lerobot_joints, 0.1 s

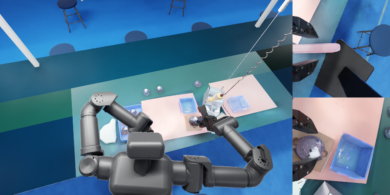R joints -31 -88 47 -115 -77 41 4, 433 -367 77, 43 26 -87, 52 -85 0, 62. L joints 79 165 62 -129 46 41 -30, 191 -61 70, -25 -23 -94, -66 75 -1, 55. Camera -90 -11 1272, 50 2 -87, 8 -100 2
{"right_j1.pos": -30.6, "right_j2.pos": -88.1, "right_j3.pos": 46.7, "right_j4.pos": -114.8, "right_j5.pos": -76.5, "right_j6.pos": 41.5, "right_j7.pos": 4.4, "right_grip.pos": 58, "left_j1.pos": 78.5, "left_j2.pos": 164.8, "left_j3.pos": 62.0, "left_j4.pos": -129.2, "left_j5.pos": 46.3, "left_j6.pos": 41.2, "left_j7.pos": -30.0, "left_grip.pos": 51}

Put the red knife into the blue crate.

{"right_j1.pos": -30.6, "right_j2.pos": -88.1, "right_j3.pos": 46.8, "right_j4.pos": -114.8, "right_j5.pos": -76.5, "right_j6.pos": 41.4, "right_j7.pos": 4.4, "right_grip.pos": 48, "left_j1.pos": 80.7, "left_j2.pos": 164.4, "left_j3.pos": 63.4, "left_j4.pos": -128.6, "left_j5.pos": 45.3, "left_j6.pos": 42.6, "left_j7.pos": -31.1, "left_grip.pos": 50}
